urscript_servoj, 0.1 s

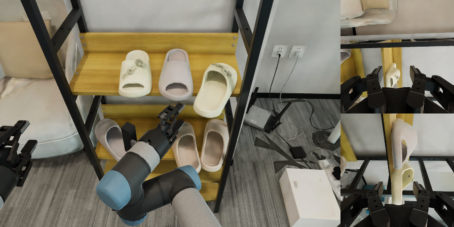R joints -154 -68 81 -187 -146 -86, 651 -11 868, 87 -50 -6, 6 -1 100, 57. L joints -191 -114 110 -167 -80 -90, 498 331 955, 99 -2 -15, 15 -2 99, 51. Camera 151 -9 1401, 69 3 -72, 4 -100 -1
servoj([-2.6888, -1.1874, 1.4075, -3.2600, -2.5429, -1.5061]) # right
rq_move(85) # right
servoj([-3.3358, -1.9934, 1.9127, -2.9156, -1.4003, -1.5730]) # left
rq_move(102) # left

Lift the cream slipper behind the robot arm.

servoj([-2.7040, -1.2078, 1.4306, -3.2603, -2.5561, -1.5031]) # right
rq_move(84) # right
servoj([-3.3478, -1.9965, 1.9138, -2.9134, -1.3790, -1.5757]) # left
rq_move(103) # left
